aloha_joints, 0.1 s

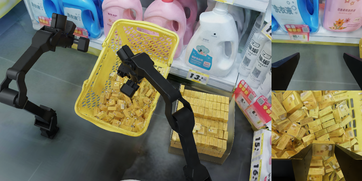R joints 57 121 122 -70 18 -24, 307 27 186, 44 12 -89, 88 -24 41, 38. L joints 1 70 73 -44 0 0, 352 357 277, 76 1 -65, 2 -100 0, 86. Camera -406 -253 1064, 58 24 -78, 38 -92 0
[0.020, 1.216, 1.275, -0.764, 0.003, 0.003, 1.00, 0.996, 2.114, 2.135, -1.224, 0.308, -0.417, 0.44]

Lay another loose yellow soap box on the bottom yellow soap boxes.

[0.020, 1.216, 1.275, -0.764, 0.003, 0.003, 1.00, 1.008, 2.058, 2.121, -1.235, 0.306, -0.439, 0.38]
